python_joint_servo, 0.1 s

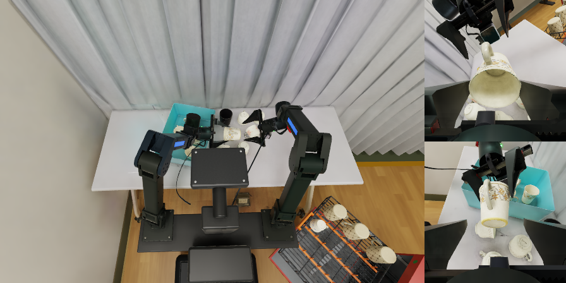R joints -6 114 81 -60 -59 80, 369 -129 235, 6 84 -54, 99 0 11, 82. L joints -22 117 58 28 59 -117, 371 -51 205, 12 -96 -27, -81 6 -58, 63. Camera -84 23 993, 47 0 -88, 0 -100 0
right.servo_j([-0.097, 1.984, 1.409, -1.045, -1.023, 1.404])
right.gripper.move(0.082)
left.servo_j([-0.377, 2.035, 1.008, 0.483, 1.034, -2.034])
left.gripper.move(0.063)

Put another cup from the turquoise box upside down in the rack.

right.servo_j([-0.012, 1.986, 1.326, -0.828, -1.022, 1.557])
right.gripper.move(0.083)
left.gripper.move(0.021)
